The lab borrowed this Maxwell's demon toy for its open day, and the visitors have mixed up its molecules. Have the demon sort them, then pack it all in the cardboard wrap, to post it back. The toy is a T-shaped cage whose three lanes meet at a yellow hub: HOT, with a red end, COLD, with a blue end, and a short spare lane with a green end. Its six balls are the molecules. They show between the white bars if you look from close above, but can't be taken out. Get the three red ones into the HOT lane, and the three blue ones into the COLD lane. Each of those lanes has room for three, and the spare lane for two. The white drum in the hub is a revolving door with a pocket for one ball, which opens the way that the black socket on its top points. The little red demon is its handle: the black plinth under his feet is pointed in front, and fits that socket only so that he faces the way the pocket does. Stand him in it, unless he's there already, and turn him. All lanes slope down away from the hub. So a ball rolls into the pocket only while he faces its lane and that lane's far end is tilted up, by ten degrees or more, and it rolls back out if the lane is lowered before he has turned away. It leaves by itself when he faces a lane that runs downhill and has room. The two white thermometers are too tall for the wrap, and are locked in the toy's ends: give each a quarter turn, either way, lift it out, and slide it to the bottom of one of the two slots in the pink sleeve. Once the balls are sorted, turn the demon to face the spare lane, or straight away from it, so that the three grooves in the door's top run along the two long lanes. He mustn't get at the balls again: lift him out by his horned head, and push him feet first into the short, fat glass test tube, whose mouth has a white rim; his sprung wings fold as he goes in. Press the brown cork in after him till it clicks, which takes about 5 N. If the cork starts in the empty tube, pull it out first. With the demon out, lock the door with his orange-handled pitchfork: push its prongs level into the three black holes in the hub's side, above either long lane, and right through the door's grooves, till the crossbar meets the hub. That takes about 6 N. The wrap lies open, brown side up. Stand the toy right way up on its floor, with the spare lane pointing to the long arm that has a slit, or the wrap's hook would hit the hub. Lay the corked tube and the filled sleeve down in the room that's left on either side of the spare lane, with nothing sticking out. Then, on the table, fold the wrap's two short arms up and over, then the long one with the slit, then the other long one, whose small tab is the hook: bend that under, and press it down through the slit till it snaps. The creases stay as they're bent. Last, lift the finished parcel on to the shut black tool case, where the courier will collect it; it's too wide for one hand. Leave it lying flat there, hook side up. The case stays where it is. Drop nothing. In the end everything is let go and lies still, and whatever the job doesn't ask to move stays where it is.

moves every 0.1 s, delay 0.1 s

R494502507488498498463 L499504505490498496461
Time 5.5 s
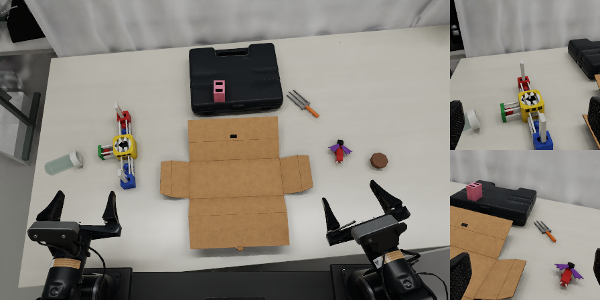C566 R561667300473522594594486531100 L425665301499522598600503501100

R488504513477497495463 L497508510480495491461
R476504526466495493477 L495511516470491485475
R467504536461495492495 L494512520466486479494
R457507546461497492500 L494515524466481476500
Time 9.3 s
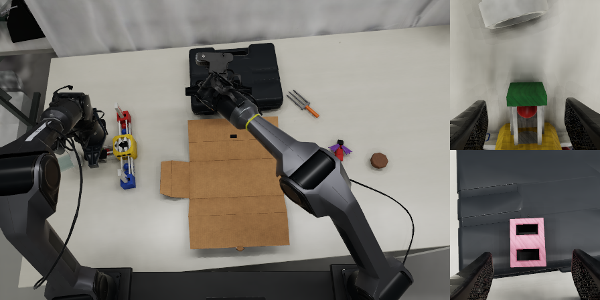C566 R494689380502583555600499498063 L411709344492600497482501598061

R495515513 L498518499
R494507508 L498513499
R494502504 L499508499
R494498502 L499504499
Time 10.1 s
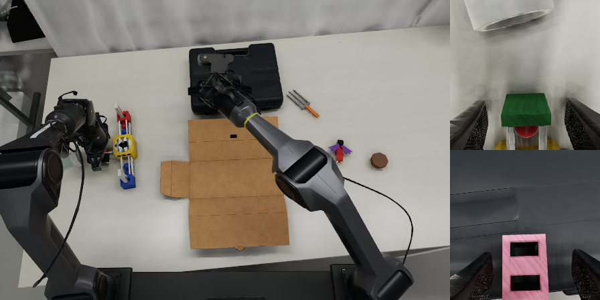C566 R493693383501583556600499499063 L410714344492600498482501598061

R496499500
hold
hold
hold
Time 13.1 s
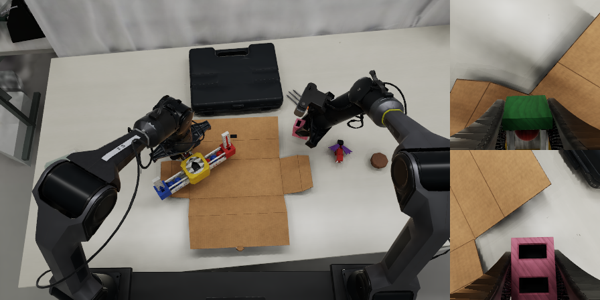C566 R550699353453587514537505593030 L474702338494600506587502550032

R518518494508493506490 L563507492500531499490
R508510498505497504490 L562509492500530499490
R501502500502500502490 L557509493500527499490
L552508493500524499490
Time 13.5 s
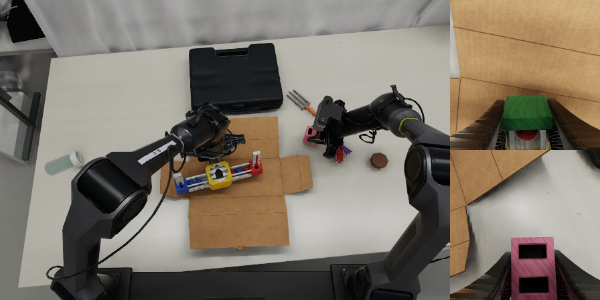C566 R555703352448584517530500595030 L493707337497600508598502519032

R498500500 L534503495500515499490
R498501500 L518498496500508499490
L508494497500503499490
L504493499
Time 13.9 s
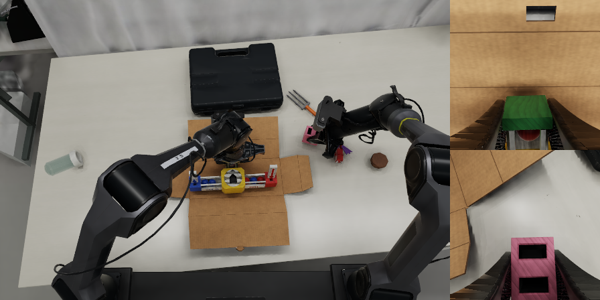C566 R555703352447583517531500595030 L501709335498600508600502506032

L504493499
L504493499
L504494500
L503495500
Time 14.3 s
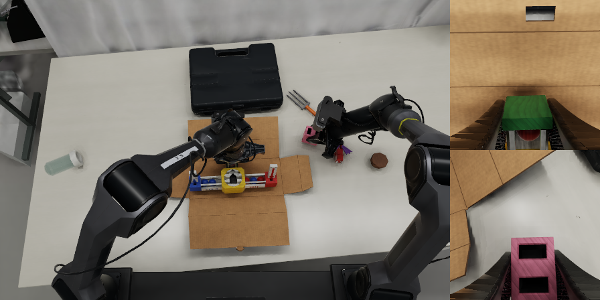C566 R555703352447583518531500595030 L501709335498600508600502506032

L502496500
L501497500
L501498500
hold
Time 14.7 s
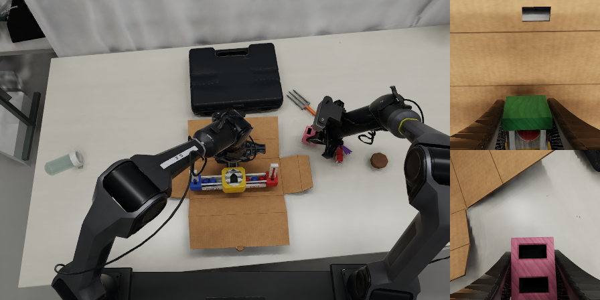C566 R555703352447583517531500595030 L501708335498600508600501506032

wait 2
R500505500 L501505499
R499510500 L503511498500501499490
R499513500 L503514498
R499513500 L502517497
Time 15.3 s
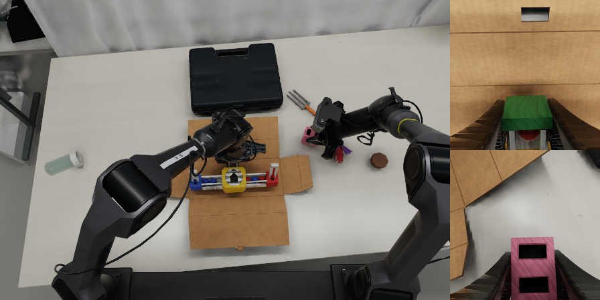C566 R555706352447583517531500595030 L502708335499600509600500506032

R500508500 L500519497
R500504500 L499520497
L499517497
L499513497
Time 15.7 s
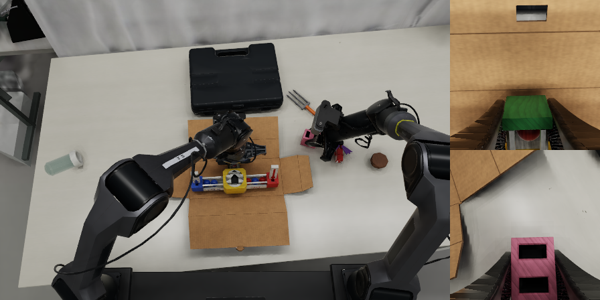C566 R555708352447583518531500595030 L502711335500600509600500505032

L499510497
L499509497
L499509497
L499508497
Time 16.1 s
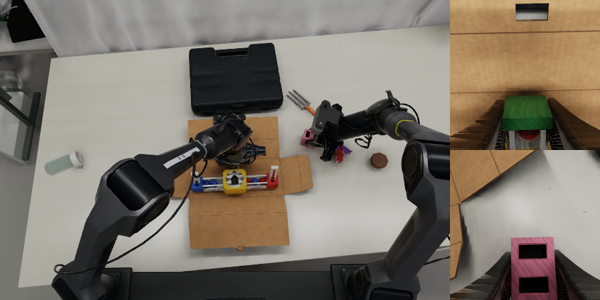C566 R555708352447583518531500595030 L502713335499600508600500505032

L499505498
L500503499
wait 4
R500500500500500500517 L500501499500500501518
R500500500500500500517 L500501499500500501518
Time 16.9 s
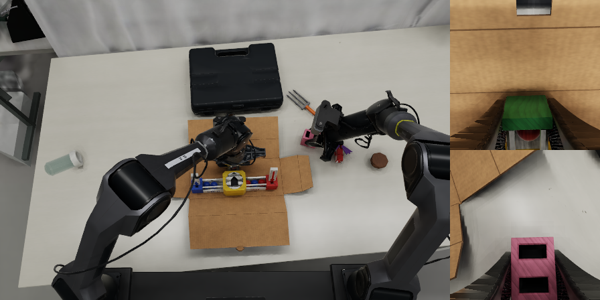C566 R555708352447583518531500595031 L502713335499600508600500505033

R500500500500500500515 L500501500500500500515
hold
L498500501
L497500501
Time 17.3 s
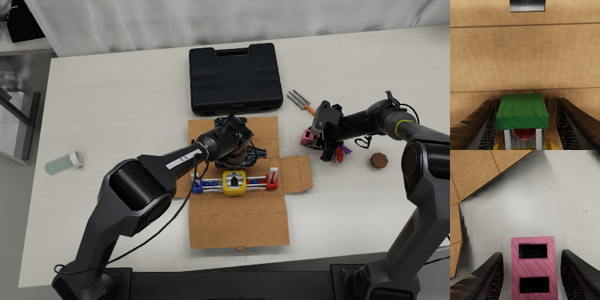C566 R555708352447583518531500595046 L503714334499600508600500504048

L498500501
R500487500 L498487499
R500475500 L499474498
R497463497 L494463498499496499500
R494456494500498498500 L489456500498492497500
R485452482501494494500 L473457504495479491500
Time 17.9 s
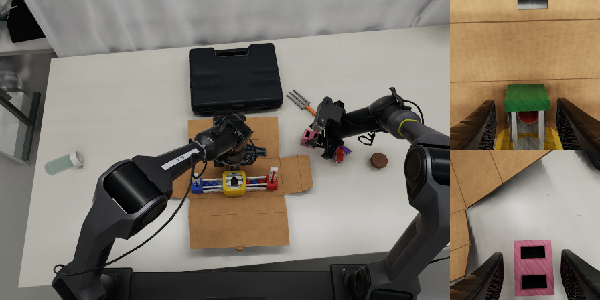C566 R554700351447583518532499595046 L501707333499600507600500506048

R476449471501491490500 L459461506493467486500
R465460456498488487500 L446472500489458484500
R459474446495486486500 L441481492487455485500
R457489440493484484500 L443488485487454485500
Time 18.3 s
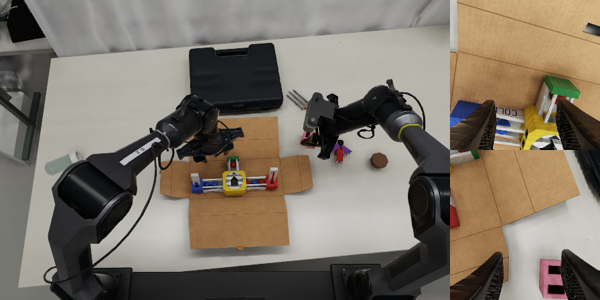C566 R543686341456589513519495598046 L485696333512599499588490546048

R458495440493483483500 L446491483487454486500
R465497449495484484500 L449494481488454486500
R473497459497486486500 L451496480488453487500
R486498476499492491500 L455499478488453488500
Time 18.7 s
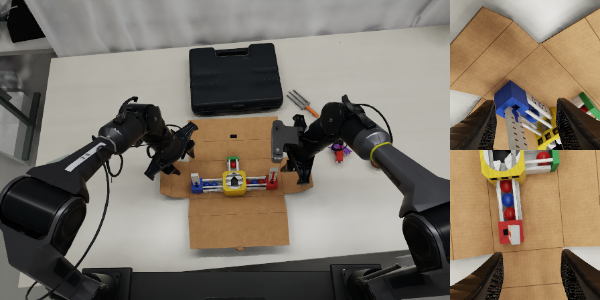C566 R529685323470595500498500600046 L467695326527596495552490585048

R497498489500497495500 L457502476487453488500
R503497497 L465504478488459490500
R504497499 L472505480490465492500
R503497499 L484503489494478495500
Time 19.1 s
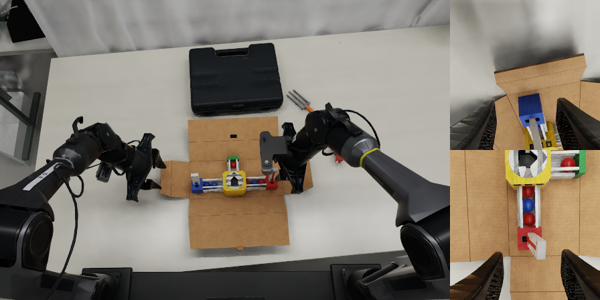C566 R527686320473596499495500600046 L453697318539592498506500600048

R503497499 L494500496498488497500
R503498499 L499497501500495498500
R502498499 L500497502
L500497501
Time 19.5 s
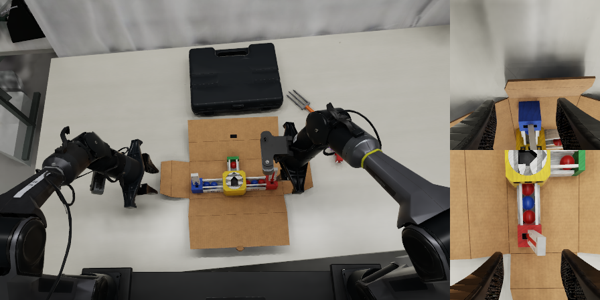C566 R528685320474596499495500600046 L452697317541591500497502600048

L500497501
L500498500
hold
hold
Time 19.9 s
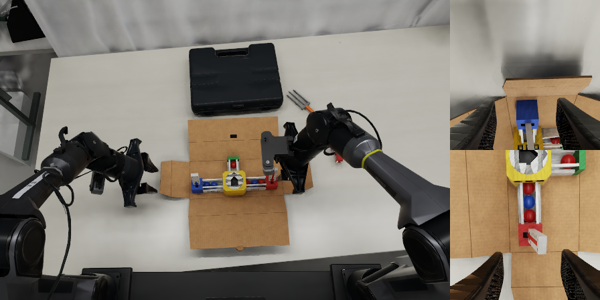C566 R528685320474596499495500600046 L452697317541591501496501600048

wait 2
R497511500500503500500
R495521500500506500500
R494525500500506500500
R493526503501504501500
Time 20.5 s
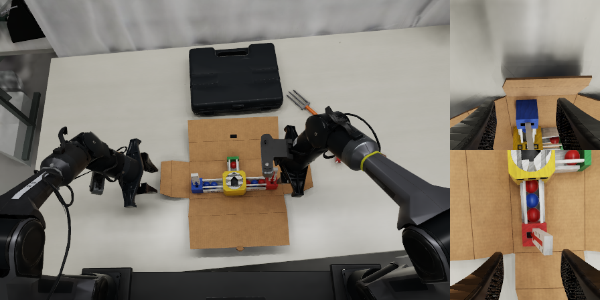C566 R528689319475597499499501600046 L452697317541591501496501600048

R493522504
R492520504
R493513504
R495508503
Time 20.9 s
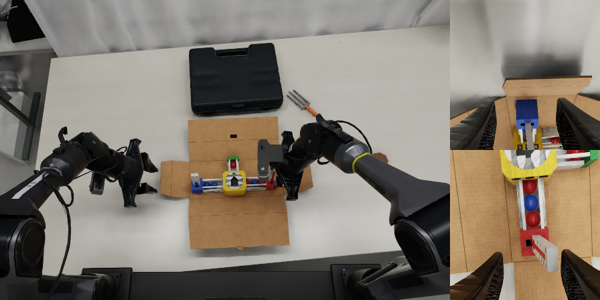C566 R527694319475597500501500600046 L452697317541591501496501600048

R496505503
R497504502
R497504502
R497504502
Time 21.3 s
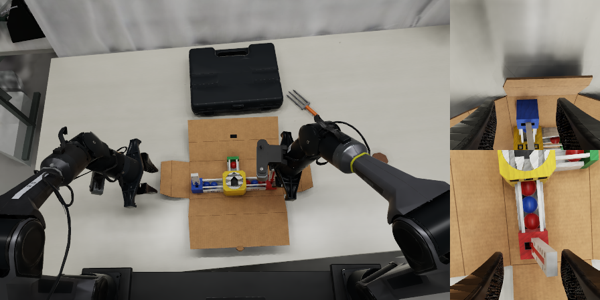C566 R527695319474597500501500600046 L452697317541591501496501600048

R497503501
R498502501
hold
hold
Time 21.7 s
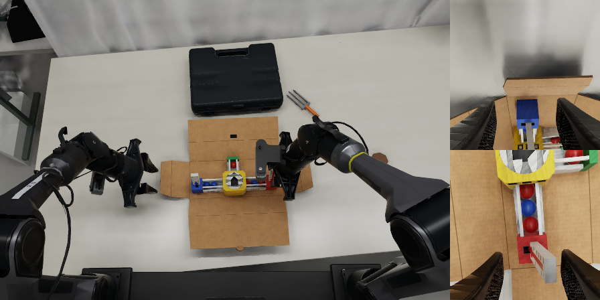C566 R526695320474596500501500600046 L452697317541591501496501600048

hold
hold
R500500500500500500460
R500500500500500500460
R500500500500500500469
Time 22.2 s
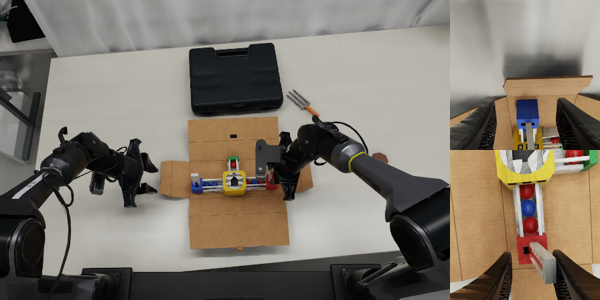C566 R526696320474596500501500600012 L452697317541591501496501600048

R500500500500500500488
R500500500500500500493
R500500500500500500494
R500500500500500500494
R500500500500508500494
R500500500500517500494
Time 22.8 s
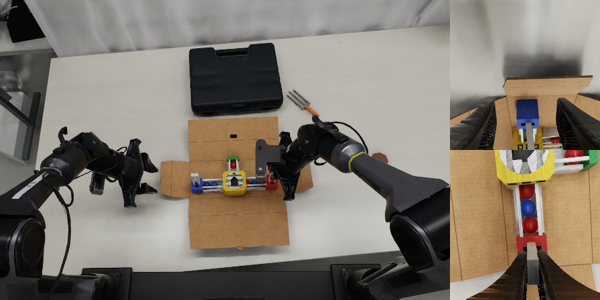C566 R526696320474596500502500600008 L452697317541591501496501600048

R500500501500531500494
R500500501500541500493
R500500501500550501493
R500500501500556501493
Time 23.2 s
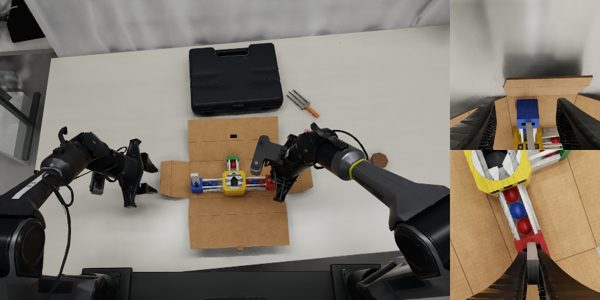C566 R526696320476597510541500591008 L452697317541591501496501600048

R500500502500560502493
R501500502500561501493
R502500501500557501493
R502500501500553501493
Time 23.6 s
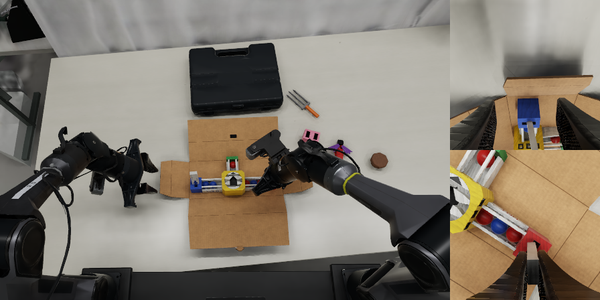C566 R525695320487597523588500547008 L452697317541591501496501600048

R503500501500543501493
R503500501500534500493
R502500501500520499493
R502500502500510499493
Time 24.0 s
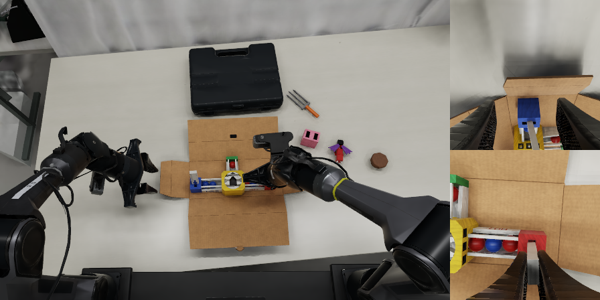C566 R526695320496596527600502507008 L452697317541591501496501600048

R502500502500504498493
R502500501
R502500501
R502500501
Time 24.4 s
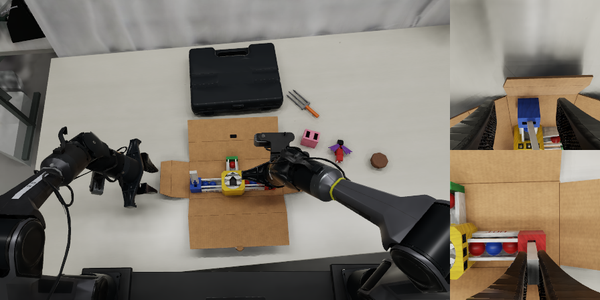C566 R526695320497596526600501505008 L452697317541591501496501600048

R502500501
R502500501
R502500501
hold
